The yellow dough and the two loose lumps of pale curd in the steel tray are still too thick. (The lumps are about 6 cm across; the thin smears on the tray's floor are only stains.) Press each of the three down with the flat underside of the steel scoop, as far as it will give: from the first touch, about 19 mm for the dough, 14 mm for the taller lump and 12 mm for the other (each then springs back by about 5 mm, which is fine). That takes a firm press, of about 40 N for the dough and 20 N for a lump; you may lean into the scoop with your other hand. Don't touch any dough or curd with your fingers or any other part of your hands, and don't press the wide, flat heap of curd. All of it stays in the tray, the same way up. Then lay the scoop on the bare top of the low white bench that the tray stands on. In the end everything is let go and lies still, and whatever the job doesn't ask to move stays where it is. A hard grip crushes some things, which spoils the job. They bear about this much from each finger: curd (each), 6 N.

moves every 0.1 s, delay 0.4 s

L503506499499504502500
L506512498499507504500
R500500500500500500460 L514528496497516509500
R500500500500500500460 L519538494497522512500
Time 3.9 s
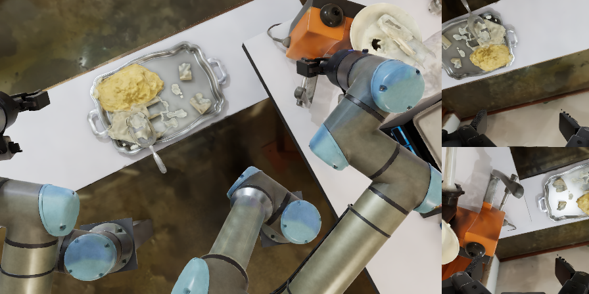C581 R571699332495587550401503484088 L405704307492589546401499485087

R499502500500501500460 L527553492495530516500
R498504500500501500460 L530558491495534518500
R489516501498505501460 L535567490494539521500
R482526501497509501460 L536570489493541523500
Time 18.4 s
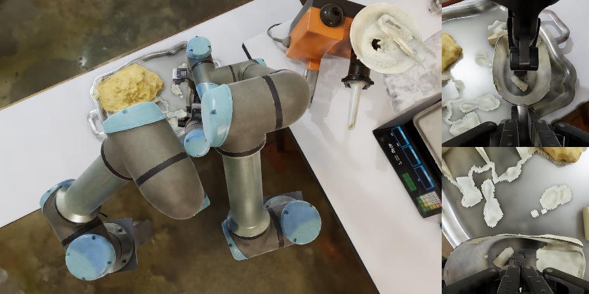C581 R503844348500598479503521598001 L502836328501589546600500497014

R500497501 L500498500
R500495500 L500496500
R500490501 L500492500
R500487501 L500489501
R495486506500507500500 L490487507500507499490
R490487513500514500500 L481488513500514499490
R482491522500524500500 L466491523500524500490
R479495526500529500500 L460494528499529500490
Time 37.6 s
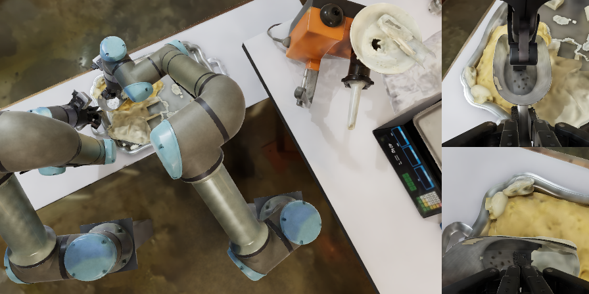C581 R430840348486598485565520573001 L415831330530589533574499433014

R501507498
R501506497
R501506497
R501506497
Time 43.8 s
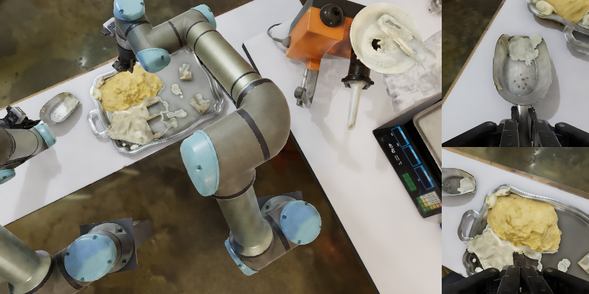C581 R447796358486598485565520573001 L361843319530590532574499433014

L500500500500500501536
L500499500500500501536
L498493497500500501536
L497487496500500500526
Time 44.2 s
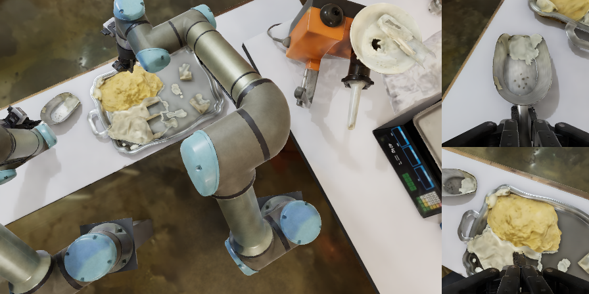C581 R447796358486598485565520573001 L361844320530590532574499433014

L494479493500500500515
L492475492
L491464491
L491458491
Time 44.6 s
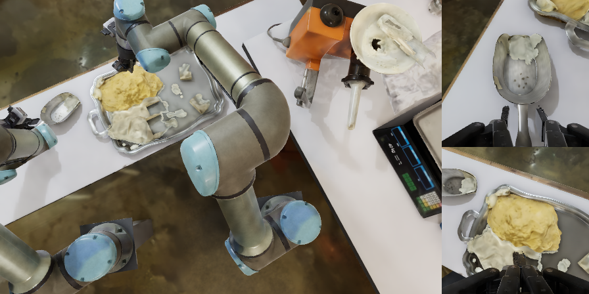C581 R447796358486598486565520573001 L361842319529590532574500433047

L493452492
L493453493
L496459496
L497467498
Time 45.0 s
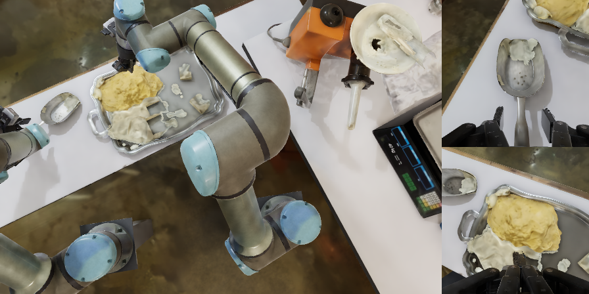C581 R447796358486598486565520573001 L358831316529590531574499433050

L499480500
L499487501
L500495501
L500497501
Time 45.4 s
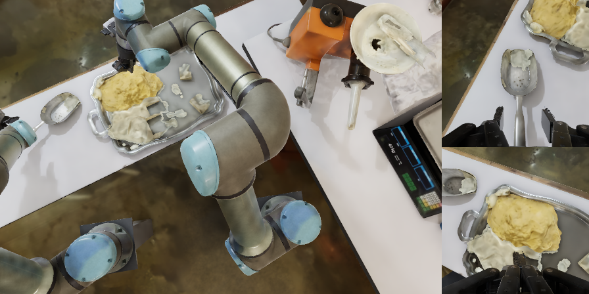C581 R447796358486598486565520573001 L356816314529590531574499433050

hold
hold
hold
hold
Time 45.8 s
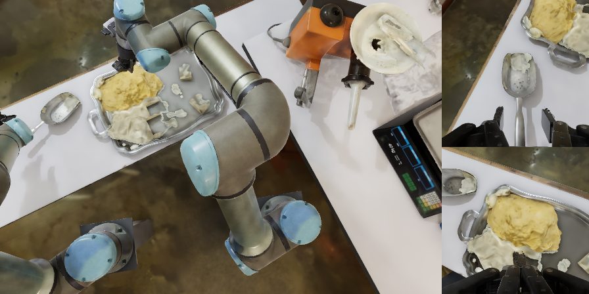C581 R447796358486598486565520573001 L356813314529590532574499433050

hold
hold
hold
hold
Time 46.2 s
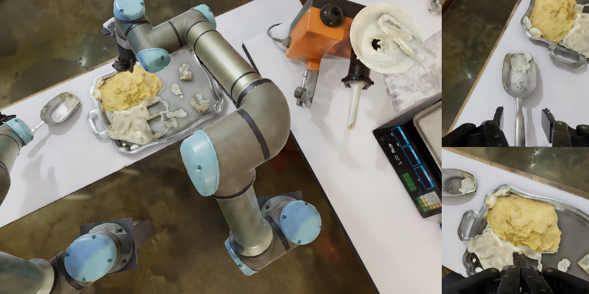C581 R447796358486598486565520573001 L356813314529590532574500433050

hold
hold
hold
hold
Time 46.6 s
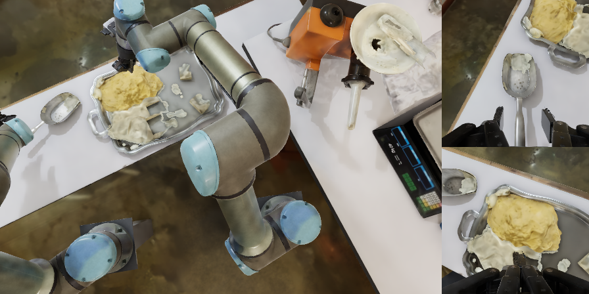C581 R447796358486598486565520573001 L356813314529590532574500433050

done
